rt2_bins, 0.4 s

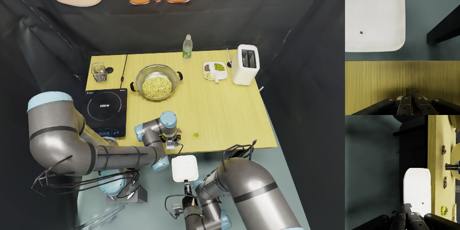R 5 -36 -4, 82 3 -57, 57 3 82, 3. L 226 44 32, 0 1 -100, 0 100 1, 4. Camera -149 46 1096, 46 -2 -89, -6 -100 0

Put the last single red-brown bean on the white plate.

0 128 128 128 128 128 128 255 125 126 128 128 128 128 255
